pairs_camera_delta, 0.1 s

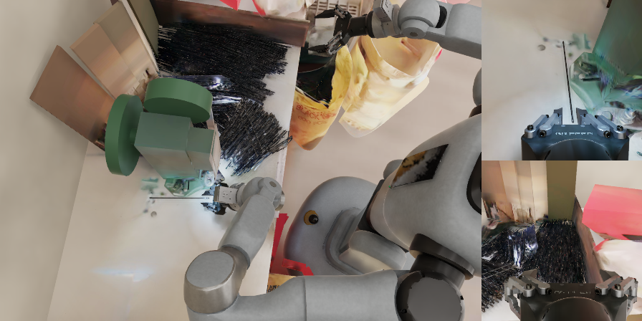R 200 -365 1182, -80 -6 60, 24 -94 23, 102. L -116 119 1269, -57 9 82, 9 -98 18, 23. Camera 1270, 0 -25 -97

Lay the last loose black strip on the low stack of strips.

L: position x=+0 y=+0 z=+1 rotation rx=-0.1 ry=+0.4 rz=+0.0 grip=+1
